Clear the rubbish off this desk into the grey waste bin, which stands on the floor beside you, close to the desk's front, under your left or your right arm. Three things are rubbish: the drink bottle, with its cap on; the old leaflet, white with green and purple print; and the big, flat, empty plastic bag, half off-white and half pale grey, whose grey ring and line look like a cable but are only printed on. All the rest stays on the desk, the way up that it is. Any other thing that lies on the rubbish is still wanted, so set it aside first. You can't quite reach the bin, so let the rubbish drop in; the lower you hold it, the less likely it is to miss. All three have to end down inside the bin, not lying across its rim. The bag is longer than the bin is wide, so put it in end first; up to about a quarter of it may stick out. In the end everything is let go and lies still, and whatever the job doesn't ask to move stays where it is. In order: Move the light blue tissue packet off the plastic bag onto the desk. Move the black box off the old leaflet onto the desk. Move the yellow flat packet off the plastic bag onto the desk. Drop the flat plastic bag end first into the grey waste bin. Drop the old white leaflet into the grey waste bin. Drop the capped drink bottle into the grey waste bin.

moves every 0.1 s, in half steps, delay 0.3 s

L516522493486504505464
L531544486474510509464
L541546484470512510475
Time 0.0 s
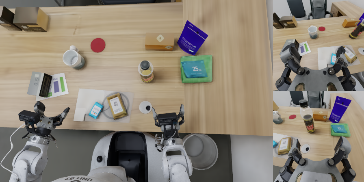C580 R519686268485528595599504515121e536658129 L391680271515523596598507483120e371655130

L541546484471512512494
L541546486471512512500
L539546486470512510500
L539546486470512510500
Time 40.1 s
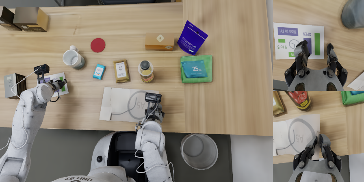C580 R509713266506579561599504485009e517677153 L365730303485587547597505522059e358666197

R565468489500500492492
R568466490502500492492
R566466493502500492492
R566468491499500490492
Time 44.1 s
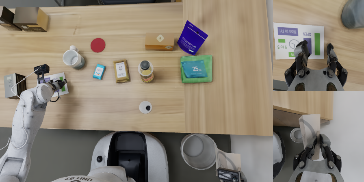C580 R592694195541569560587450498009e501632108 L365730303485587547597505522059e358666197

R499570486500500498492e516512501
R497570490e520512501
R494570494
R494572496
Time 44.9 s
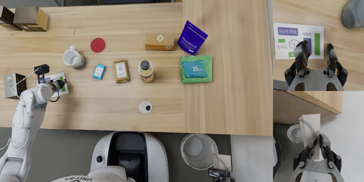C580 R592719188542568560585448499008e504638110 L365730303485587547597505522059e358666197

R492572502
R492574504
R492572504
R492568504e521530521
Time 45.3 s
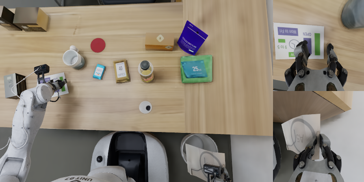C580 R591733188542568560585448499008e506645113 L365730303485587547597505522059e358666197

R494560504e521526519
R494552502
R494530504
R496524504
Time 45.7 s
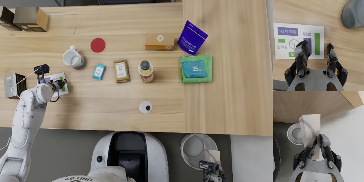C580 R590747188542568560585448498008e509651117 L365730303485587547597505522059e358666197

R498524504
R496526502
R496520502
R498516502
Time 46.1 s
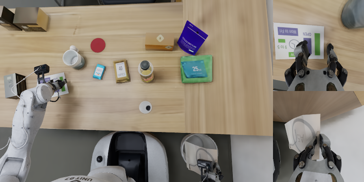C580 R589753188542568560586448498008e511655120 L365730303485587547597505522059e358666197

R498516502
R498516504
R498516504
R498512504
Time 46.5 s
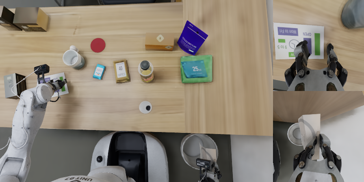C580 R589757188542568560586448498008e512657121 L365730303485587547597505522059e358666197

R498508502
R498504502
hold
hold
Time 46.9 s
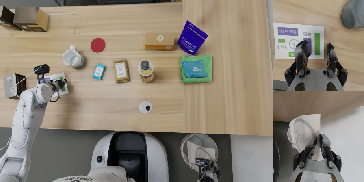C580 R589759188542568560586449498008e513658123 L365730303485587547597505522059e358666197

hold
hold
hold
hold
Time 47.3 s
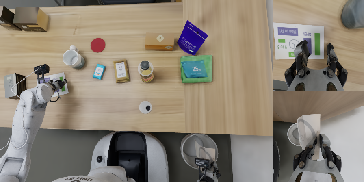C580 R589760188542568560586449498008e513658123 L365730303485587547597505522059e358666197

hold
hold
hold
hold
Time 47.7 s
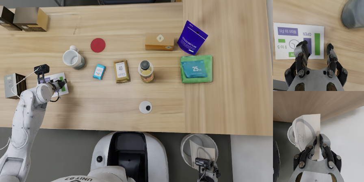C580 R589760188542568560586448499008e513658123 L365730303485587547597505522059e358666197

hold
hold
hold
hold
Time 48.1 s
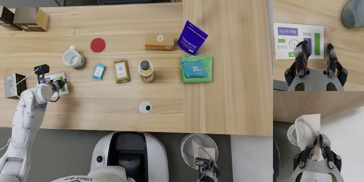C580 R589760188542568560586448499008e513658123 L365730303485587547597505522059e358666197

hold
hold
hold
R512504499
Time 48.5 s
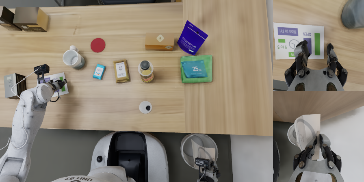C580 R589760188542568560586448499008e513658123 L365730303485587547597505522059e358666197

R524510499
R532512498
R534510498
R534510498
R534512498
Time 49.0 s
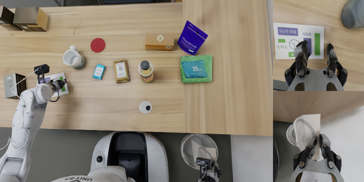C580 R591761188542568560586448499008e515659124 L365730303485587547597505522059e358666197

R532512498
R532512498
R532512498
R532512498
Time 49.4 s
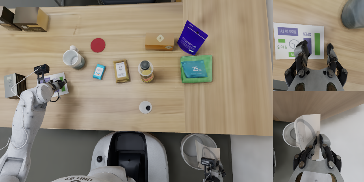C580 R597764188542568560586448499008e520662127 L365730303485587547597505522059e358666197

R526518499
R520524499
R510528497
R502530500
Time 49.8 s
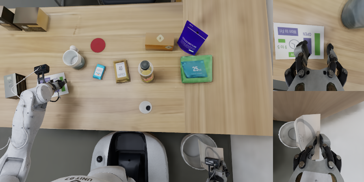C580 R603766188542568560586448499008e524664131 L365730303485587547597505522059e358666197

R500530500
R500530502
R500534500
R500534500
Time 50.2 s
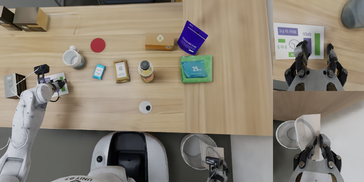C580 R605772187542568560586448499008e527667136 L365730303485587547597505522059e358666197

R500526500
R500520502
R500520502
R500518500
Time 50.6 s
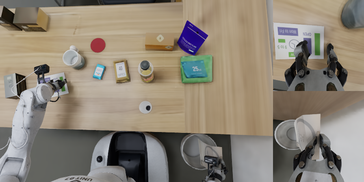C580 R605778187542568560586448499008e530670142 L365730303485587547597505522059e358666197

R500516500
R500516500
R500516502
R500514502
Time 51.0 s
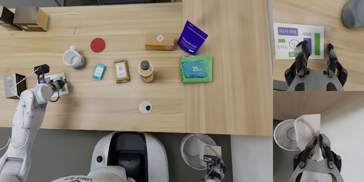C580 R605781188542568560586448499008e533672148 L365730303485587547597505522059e358666197

R500508500
hold
hold
hold
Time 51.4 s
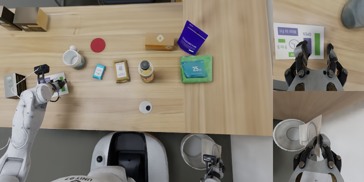C580 R605784188542568560586448499008e535673153 L365730303485587547597505522059e358666197

hold
hold
hold
hold
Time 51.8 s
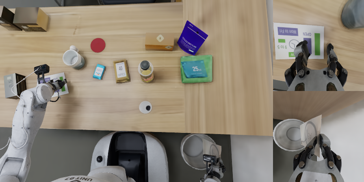C580 R605784188542568560586448499008e535673154 L365730303485587547597505522059e358666197

hold
hold
hold
hold
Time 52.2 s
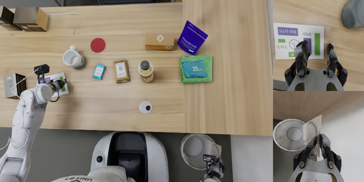C580 R605784188542568560586448499008e535673154 L365730303485587547597505522059e358666197

hold
hold
hold
hold
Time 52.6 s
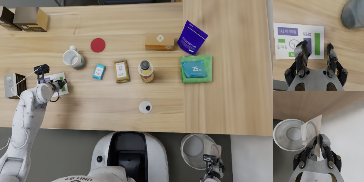C580 R605784188542568560586448499008e535673154 L365730303485587547597505522059e358666197

hold
hold
hold
hold
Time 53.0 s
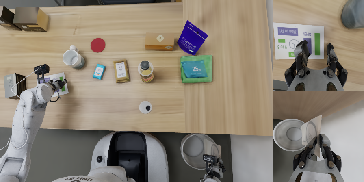C580 R605784188542568560586448499008e535673154 L365730303485587547597505522059e358666197

hold
hold
hold
hold
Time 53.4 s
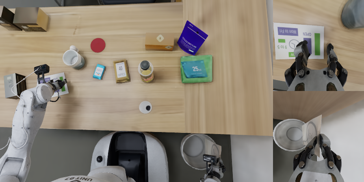C580 R605784188542568560586448499008e535673154 L365730303485587547597505522059e358666197

hold
hold
hold
hold
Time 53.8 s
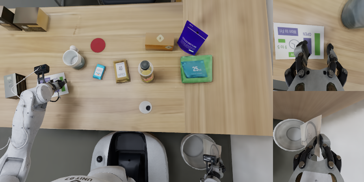C580 R605784188542568560586448499008e535673154 L365730303485587547597505522059e358666197

hold
hold
hold
hold
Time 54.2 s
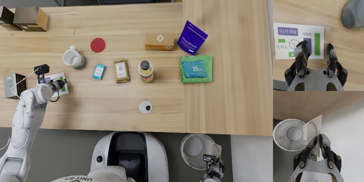C580 R605784188542568560586448499008e535673154 L365730303485587547597505522059e358666197

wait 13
R490504501
R480508499
R470512500
R468514498
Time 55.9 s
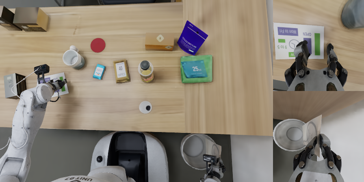C580 R605784188542568560586448499008e535673154 L365730303485587547597505522059e358666197

R470512498
R470514498
R470512498
R474512499
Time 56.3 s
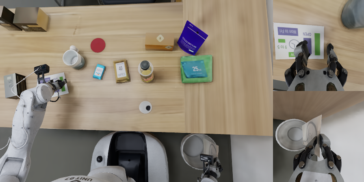C580 R601786188542568560585448499008e533674154 L365730303485587547597505522059e358666197

R478510499
R486506501
R486506501
R484506499
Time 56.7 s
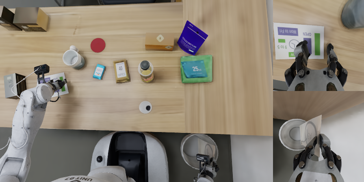C580 R596788187542568560585448499008e531675154 L365730303485587547597505522059e358666197

R480508499
R480508499
R488506501
R492504500
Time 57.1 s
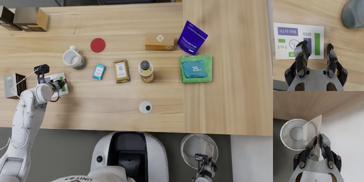C580 R595788187542568560585448499008e530675154 L365730303485587547597505522059e358666197

R496502500
hold
hold
hold
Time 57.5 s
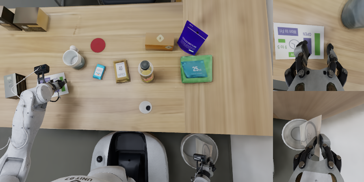C580 R593789187542568560586448499008e530675155 L365730303485587547597505522059e358666197

hold
hold
R498500500500500500540
R498500500500500500540
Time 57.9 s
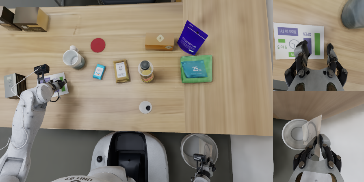C580 R593789187542568560586448499008e530675155 L365730303485587547597505522059e358666197

R498500500500500500540
R500500498500500500534
R500500498500500500521
R500500498500500500510
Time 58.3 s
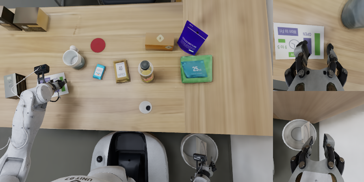C580 R593789187542568560586448499042e529675155 L365730303485587547597505522059e358666197

hold
hold
hold
hold
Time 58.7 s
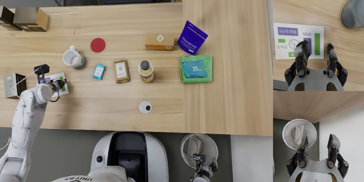C580 R592789187542568560586448499069e529675155 L365730303485587547597505522059e358666197

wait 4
L502506500498498500500
L502512500
L502512500
L500512500
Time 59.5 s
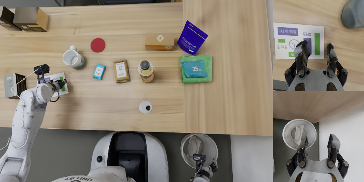C580 R592789187542568560586448499069e529675155 L365730303485587547597505522059e358666197

L502514500
L502510500498500502500
L502510498
L502508500
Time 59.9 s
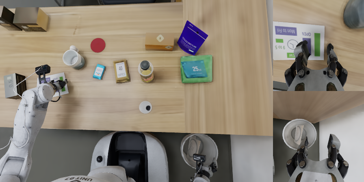C580 R592789187542568560586448499069e529675155 L365733303485587546597505523059e359666197

L500510500
L500510500
L502510500
L500500500
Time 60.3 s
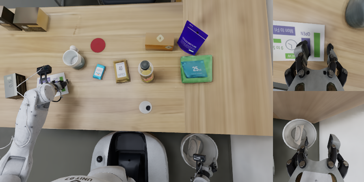C580 R592789187542568560586448499069e529675155 L366734302484588545597506523059e359667198

L500500500
hold
hold
L500502498500500500460
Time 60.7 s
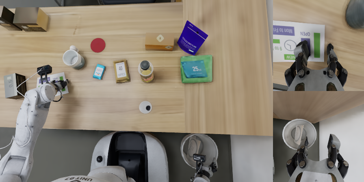C580 R592789187542568560586448499069e529675155 L366735303484587546597506523059e360667198

L500502498500500500460
L502502498500500500460
L502506496498500500470
L502504496500500500483
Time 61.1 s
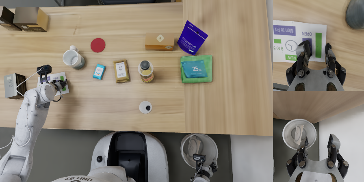C580 R592789187542568560586448499069e529675155 L365734303483587546597506523039e360667198

L500502498500500500492
L500502498500500500492
L500502498500500500492
hold
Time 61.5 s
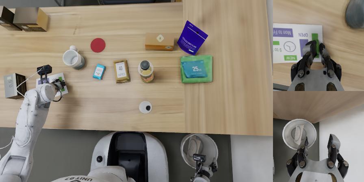C580 R592789187542568560586448499069e529675154 L366735303484587546597506523008e360667198

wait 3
R496474500502500502500 L511490485
R496470500 L511490485
R488452495502498506500 L519484479
R486440495503498510500 L523474475
R490444495 L523478479
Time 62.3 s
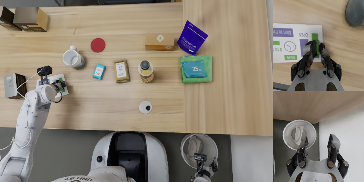C580 R593787188542568560586449498069e527674149 L367734301484587546597506523008e359667196

R489446491502500504500 L527482481502504500492
R486438497502500508500 L533484474
R488424497504498508500 L542484468502506500492
R492446494502498506500 L531488478
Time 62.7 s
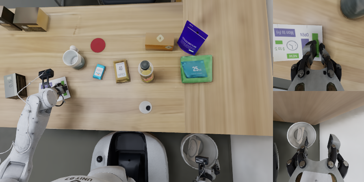C580 R591777188538569562588453498069e521667135 L371732296484588545597506523008e359668192

R490448493502498506500 L531492478502504500492
R488436495502500508500 L537492476502504502492
R488424495502500508500 L548494469502508500492
R492446494502498506500e494460466 L537494480502506500492
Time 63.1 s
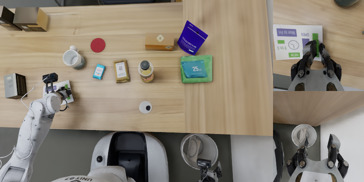C580 R589765188533569564591458498069e517660125 L378730290485587546598506520008e358668188

R492446494502498506500e498460468 L535494482502504500492
R488438495502498508500 L543492480502506500492
R488424499502498508500 L553494473502508498492
R492448492 L537496482
